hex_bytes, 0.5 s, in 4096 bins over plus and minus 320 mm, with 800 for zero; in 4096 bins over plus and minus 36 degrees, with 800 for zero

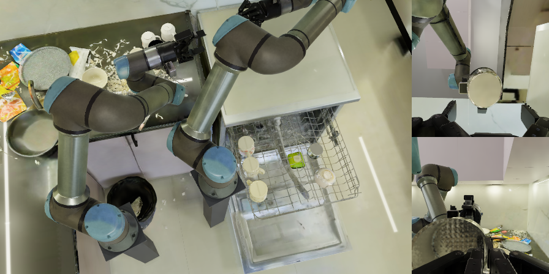R 99 1156 901, -93 0 -37, -37 0 93, 6. L -5 1161 819, 93 1 37, -1 100 -1, 87. Camera 1489, 0 93 36, 100 0 0

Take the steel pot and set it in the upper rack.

7A478B7B57DB720703FF68007FF800800800800000
